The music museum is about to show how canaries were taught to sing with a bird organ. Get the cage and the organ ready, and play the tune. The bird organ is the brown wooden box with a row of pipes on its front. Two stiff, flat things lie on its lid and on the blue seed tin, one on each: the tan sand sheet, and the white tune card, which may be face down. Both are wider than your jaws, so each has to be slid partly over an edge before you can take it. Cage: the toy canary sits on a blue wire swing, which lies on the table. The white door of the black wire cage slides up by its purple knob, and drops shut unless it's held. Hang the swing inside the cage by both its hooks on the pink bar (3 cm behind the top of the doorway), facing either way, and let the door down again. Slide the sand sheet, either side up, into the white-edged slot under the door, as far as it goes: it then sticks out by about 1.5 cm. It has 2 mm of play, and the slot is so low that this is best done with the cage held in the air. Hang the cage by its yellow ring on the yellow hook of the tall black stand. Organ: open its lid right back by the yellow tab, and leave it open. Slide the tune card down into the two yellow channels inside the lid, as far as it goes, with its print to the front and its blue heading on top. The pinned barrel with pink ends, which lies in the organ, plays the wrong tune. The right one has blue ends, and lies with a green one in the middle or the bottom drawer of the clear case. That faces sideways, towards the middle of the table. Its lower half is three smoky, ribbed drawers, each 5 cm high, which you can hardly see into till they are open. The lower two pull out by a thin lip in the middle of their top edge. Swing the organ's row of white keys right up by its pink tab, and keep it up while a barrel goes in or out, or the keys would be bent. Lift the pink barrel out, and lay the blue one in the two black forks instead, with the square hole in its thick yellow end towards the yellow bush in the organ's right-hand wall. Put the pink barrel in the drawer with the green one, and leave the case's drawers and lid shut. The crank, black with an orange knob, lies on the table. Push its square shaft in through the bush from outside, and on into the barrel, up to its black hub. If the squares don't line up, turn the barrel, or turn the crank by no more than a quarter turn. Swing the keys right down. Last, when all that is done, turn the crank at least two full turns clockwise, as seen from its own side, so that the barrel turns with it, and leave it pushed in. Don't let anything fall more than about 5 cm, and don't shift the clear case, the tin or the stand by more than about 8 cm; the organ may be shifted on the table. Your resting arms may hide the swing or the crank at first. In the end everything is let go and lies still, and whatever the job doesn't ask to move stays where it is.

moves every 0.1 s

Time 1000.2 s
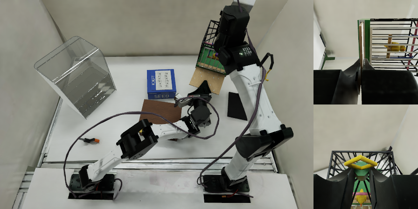C560 R571602398540509591592500460022 L555660374491490599497401489003

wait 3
L499498501502500498500
L499497503504500497500
L500498504505500497500
L501500504506500496500
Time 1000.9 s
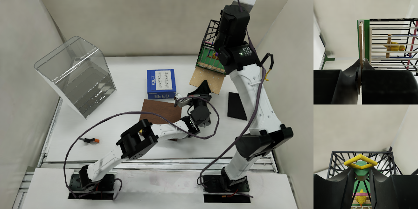C560 R571601399540508591591501460022 L554658374491489599498401488003

R499502499 L504503505505501495500
R499505499 L506508507505502495500
R498507499 L508512510504502495500
R498508499 L510514513503503496500
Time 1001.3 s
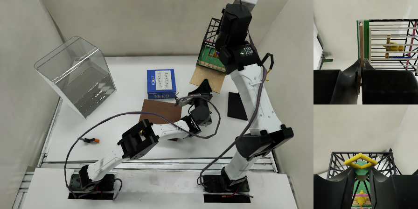C560 R572600399541506591591502459022 L555657374490487599497401487004

R497508499 L509514515503503497500
R497509499497499500490 L508514517502503498500
R496509499497499500490 L507514516502503498500
R496510499497498500490 L507514518502503498500
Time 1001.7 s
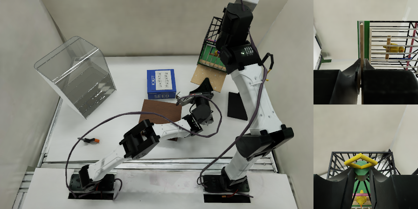C560 R573599399542505591591503458022 L556657375489487599496401487004

R495511499496498500490 L508514518502503498500
R495511499496498500490 L508514517502504499500
R496507498497498500490 L508510517503504498500
R496506498497498500490 L507509518503505498500
